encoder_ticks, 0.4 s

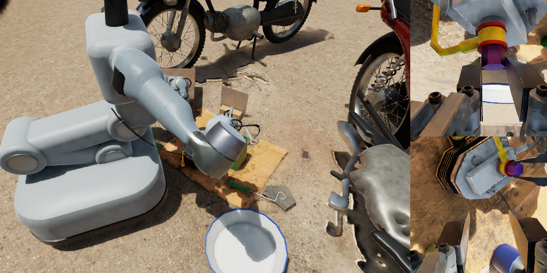R joints 6 25 -84 116 -47 26 -22, 252 -99 238, -6 55 -83, 0 84 55, 35. L joints 79 -69 -15 -105 -152 -9 -72, 226 7 170, -5 -70 -71, 100 -2 -4, 19. Camera -20 -871 1109, 24 66 -71, 94 -35 0
2114,2335,1098,3370,1516,2340,1801,35,2951,1266,1879,852,318,1943,1226,19

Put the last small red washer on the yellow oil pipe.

2114,2335,1098,3370,1516,2340,1801,35,2951,1266,1879,854,318,1946,1227,34
